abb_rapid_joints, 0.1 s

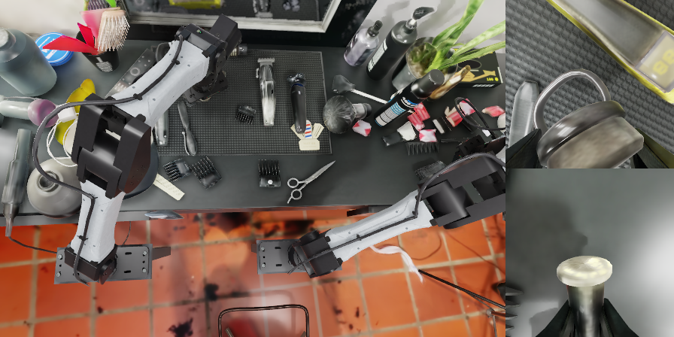R joints -64 143 125 -67 0 0, 222 -680 31, 3 -8 -100, -90 -44 0, 19. L joints -32 131 111 -66 -9 -61, 407 9 58, 14 10 -98, 49 -87 -1, 59. Camera 40 -27 814, 22 -11 -97, -3 -99 11
T_ROB_R: MoveAbsJ [-63.7,142.5,124.7,-67.4,0.3,0.3], vmax, fine, tool0;
T_ROB_R: g_MoveTo 18.7;
T_ROB_L: MoveAbsJ [-32.0,131.4,111.1,-65.7,-9.0,-60.6], vmax, fine, tool0;
T_ROB_L: g_MoveTo 59.1;

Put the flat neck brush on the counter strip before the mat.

T_ROB_R: MoveAbsJ [-59.6,121.2,95.4,-57.0,0.3,0.4], vmax, fine, tool0;
T_ROB_R: g_MoveTo 0.0;
T_ROB_L: MoveAbsJ [-37.4,121.6,99.0,-62.2,-8.2,-53.6], vmax, fine, tool0;
T_ROB_L: g_MoveTo 18.3;
